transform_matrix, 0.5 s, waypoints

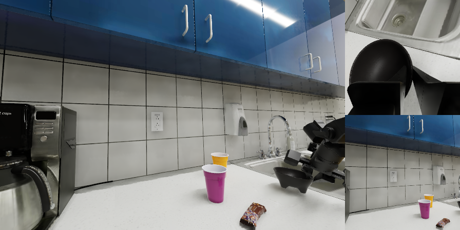R 348 -272 66, 51 -39 -77, -84 -42 -35, 7. Camera 51 407 286, 93 -35 8, -35 -94 -2
matrix: 0.185 -0.839 0.511 0.348 -0.821 -0.418 -0.390 -0.272 0.541 -0.348 -0.766 0.066; gripper: 0.007

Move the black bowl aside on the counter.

matrix: 0.379 -0.710 0.594 0.416 -0.747 -0.613 -0.256 -0.182 0.546 -0.346 -0.763 0.074; gripper: 0.002
